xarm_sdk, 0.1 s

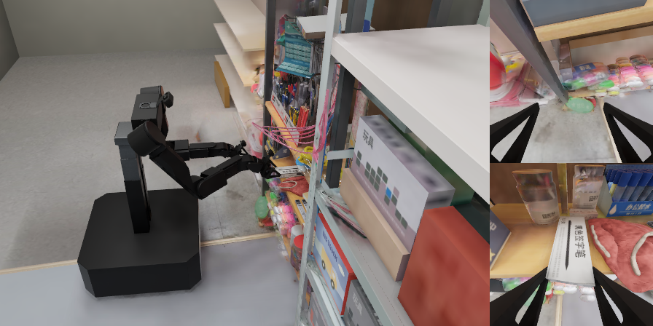R 734 9 23, 89 7 -45, 7 -100 0, 64. L 605 261 -62, 84 7 -54, 1 -99 -12, 99. Base. Camera 371 -1813 1341, 9 82 -56, 99 -10 0
right.set_servo_cartesian([733.5, 8.8, 23.1, 179.6, -62.9, 4.7])
right.set_gripper_position(541)
left.set_servo_cartesian([605.2, 261.4, -62.3, -167.4, -56.6, -9.9])
left.set_gripper_position(843)
base.move(0.0, 0.0, 0.0)

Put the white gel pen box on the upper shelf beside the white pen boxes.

right.set_servo_cartesian([727.2, 4.1, 33.4, 180.1, -60.5, 3.3])
right.set_gripper_position(199)
left.set_servo_cartesian([605.2, 261.4, -62.0, -167.4, -56.7, -9.9])
base.move(-0.1, -0.1, 0.0)
